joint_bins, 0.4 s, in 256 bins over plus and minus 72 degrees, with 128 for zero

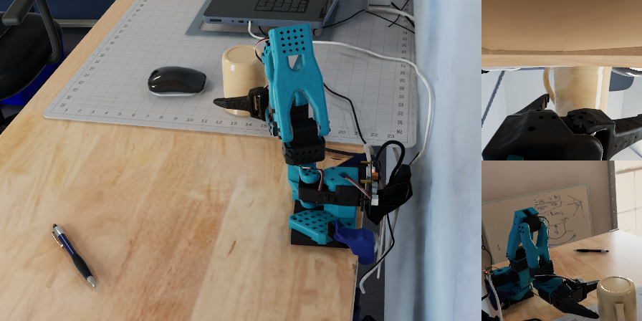R joints 71 33 58 -84 93, 95 -254 52, 32 -94 -13, 95 32 -1, 99. Camera -39 597 596, 16 -76 -63, -99 -15 -7

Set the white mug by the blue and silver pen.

126 128 115 142 128 207
